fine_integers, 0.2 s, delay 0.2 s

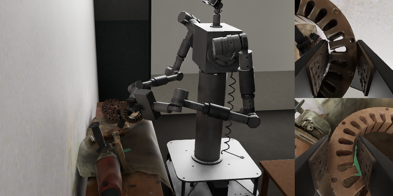R 488 113 117, 41 72 -56, 33 -69 -64, 31. L 431 220 296, 62 -77 -16, 34 8 94, 29. Camera 508 1774 888, -10 -93 -34, -99 10 0
48777,11287,11709,-22464,-1765,-6734,3069,43101,21992,29596,15283,8325,2687,2928

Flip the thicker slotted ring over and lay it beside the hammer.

51433,14318,5609,-23953,-9756,-9376,0,43088,22004,29570,15288,8326,2690,0
